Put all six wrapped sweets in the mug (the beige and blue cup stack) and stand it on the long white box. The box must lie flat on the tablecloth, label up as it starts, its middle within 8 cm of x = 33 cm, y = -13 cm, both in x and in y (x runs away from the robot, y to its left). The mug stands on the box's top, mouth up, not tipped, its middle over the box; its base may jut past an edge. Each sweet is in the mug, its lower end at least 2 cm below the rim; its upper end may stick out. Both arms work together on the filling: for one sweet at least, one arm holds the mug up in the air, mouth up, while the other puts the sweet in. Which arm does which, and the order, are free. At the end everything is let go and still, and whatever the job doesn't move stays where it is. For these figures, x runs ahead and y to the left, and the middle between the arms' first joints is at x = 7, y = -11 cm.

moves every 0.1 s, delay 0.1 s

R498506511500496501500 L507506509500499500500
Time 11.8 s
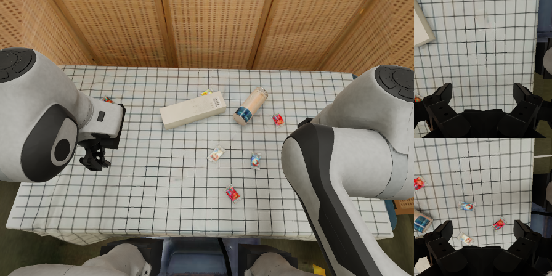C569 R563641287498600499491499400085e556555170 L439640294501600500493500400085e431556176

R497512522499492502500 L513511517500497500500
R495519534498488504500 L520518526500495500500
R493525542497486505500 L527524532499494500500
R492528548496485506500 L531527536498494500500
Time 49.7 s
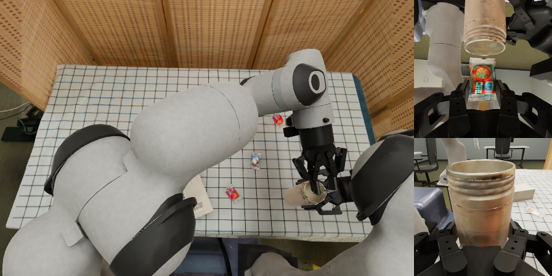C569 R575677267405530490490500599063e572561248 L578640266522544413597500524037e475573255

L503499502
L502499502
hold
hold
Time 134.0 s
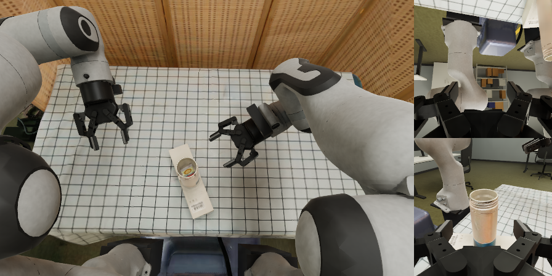C569 R509658295415530456454501589084e552555239 L439639295521545413597500523068e434556250

done
